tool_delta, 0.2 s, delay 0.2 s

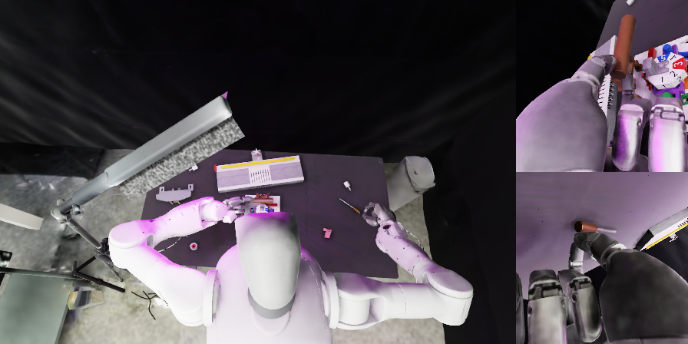R 485 1267 356, -35 89 28, -63 0 -78, 0, tips -36 -93 190, -39 -97 191, -26 -79 97, -5 -80 91, 14 -85 82. L -29 1185 386, 98 3 20, -2 100 -2, 17, tips -40 88 191, -40 116 192, -22 83 95, -3 85 90, 15 90 78. Camera 1301, -1 91 40, 100 1 0

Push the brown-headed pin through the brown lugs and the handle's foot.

R499501504501499500525t494510506i498491504r500500500 L500500500500500500483t500500500i500500500m500500500
